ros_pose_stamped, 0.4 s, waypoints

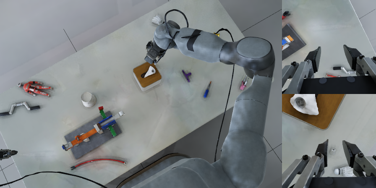R 575 -292 127, 26 4 -97, 84 48 24, 30. L 443 476 189, 1 -24 -97, 46 86 -21, 44. Camera 143 0 1365, 21 -12 -97, -48 -88 0
right_pose: {position: {x: 0.5749, y: -0.2922, z: 0.1274}, orientation: {x: 0.504, y: 0.854, z: 0.084, w: 0.100}}
right_gripper: {position: 0.0303}
left_pose: {position: {x: 0.4425, y: 0.4760, z: 0.1893}, orientation: {x: 0.237, y: 0.964, z: -0.119, w: 0.033}}
left_gripper: {position: 0.0443}

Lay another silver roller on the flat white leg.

right_pose: {position: {x: 0.6319, y: -0.3689, z: 0.0898}, orientation: {x: 0.612, y: 0.775, z: 0.101, w: 0.123}}
right_gripper: {position: 0.0308}
left_pose: {position: {x: 0.4424, y: 0.4760, z: 0.1891}, orientation: {x: 0.236, y: 0.964, z: -0.119, w: 0.033}}
left_gripper: {position: 0.0446}
